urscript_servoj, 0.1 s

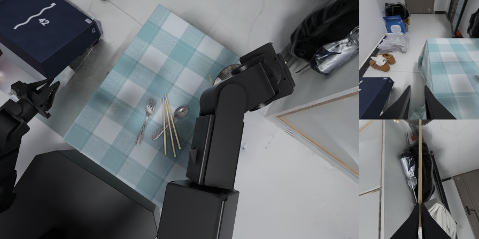R joints -106 15 114 -41 50 51 -36, 734 -271 381, 63 -24 -74, 50 85 16, 3. L joints 3 -5 2 120 6 -1 -54, 443 220 174, 93 -2 -37, -3 -100 0, 19. Camera 486 -180 936, 8 5 -100, 53 -85 0
servoj([-1.8554, 0.2695, 1.9967, -0.7076, 0.8643, 0.8879, -0.6241]) # right
rq_move(248) # right
servoj([0.0524, -0.0818, 0.0403, 2.0953, 0.1049, -0.0103, -0.9486]) # left
rq_move(206) # left

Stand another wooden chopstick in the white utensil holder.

servoj([-1.8429, 0.2729, 1.9919, -0.7183, 0.8586, 0.8903, -0.6053]) # right
rq_move(255) # right
rq_move(205) # left
